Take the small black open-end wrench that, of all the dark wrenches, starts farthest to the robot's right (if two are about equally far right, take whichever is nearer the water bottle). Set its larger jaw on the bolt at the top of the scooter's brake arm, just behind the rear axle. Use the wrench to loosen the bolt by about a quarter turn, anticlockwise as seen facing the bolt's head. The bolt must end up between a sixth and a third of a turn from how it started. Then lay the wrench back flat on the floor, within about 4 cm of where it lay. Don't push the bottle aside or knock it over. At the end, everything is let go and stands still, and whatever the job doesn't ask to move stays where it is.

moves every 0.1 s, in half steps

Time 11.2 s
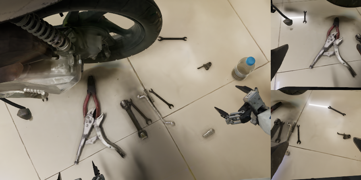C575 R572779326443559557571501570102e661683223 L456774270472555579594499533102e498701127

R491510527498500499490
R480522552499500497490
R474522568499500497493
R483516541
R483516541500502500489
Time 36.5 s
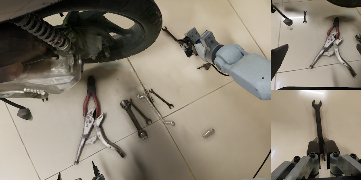C575 R543830396452571552573499568008e612715300 L456774270472555579594499533102e498701127

R496514495
R494514495
R494512495
R494508495
R496506495
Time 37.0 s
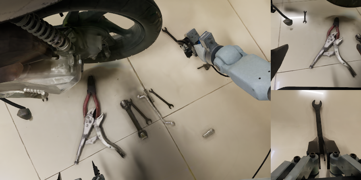C575 R544832397452571552573499568008e609716300 L456774270472555579594499533102e498701127

R494504495498500499519
R495504493498500499519
R491502491499498502516
R493502492499498502505
R497504494
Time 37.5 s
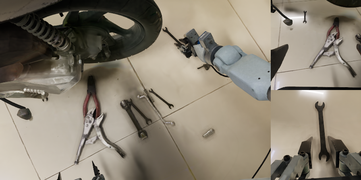C575 R543832396452571552573499568026e609716300 L456774270472555579594499533102e498701127

R497504496
R499502497
hold
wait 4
R501484498
R504466497
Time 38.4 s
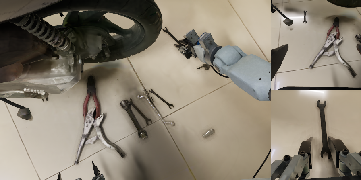C575 R543831395453572551573499568026e613714300 L456774270472555579594499533102e498701127

R505426496
R505398491
R503386486
R498390481
R493434487
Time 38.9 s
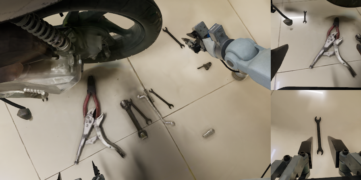C575 R547809392453572552573499568026e631704298 L456774270472555579594499533102e498701127

R488474496
R493496496
hold
R498498504
R500498504
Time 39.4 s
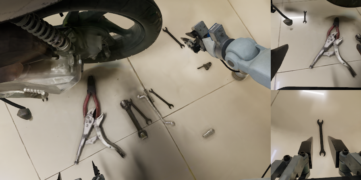C575 R546808392452571551573499568026e633703297 L456774270472555579594499533102e498701127

hold
hold
hold
hold
hold
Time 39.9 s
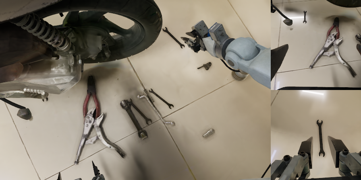C575 R547808392452571552573499568026e633703298 L456774270472555579594499533102e498701127

hold
hold
hold
hold
hold
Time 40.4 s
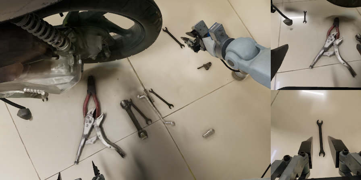C575 R546808392452571552573499568026e633703298 L456774270472555579594499533102e498701127

done
